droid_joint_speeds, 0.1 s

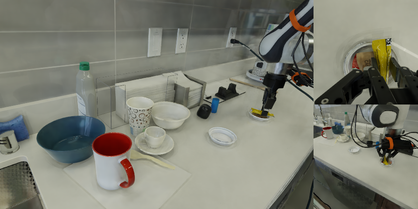R joints -26 23 -11 -118 6 138 -67, 466 -346 35, -4 2 -100, -46 89 3, 21. Camera 218 498 395, 66 -61 -44, -65 -76 8

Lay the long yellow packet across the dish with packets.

[-0.01, 0.03, 0.01, 0.00, 0.01, 0.04, -0.01, 1.00]
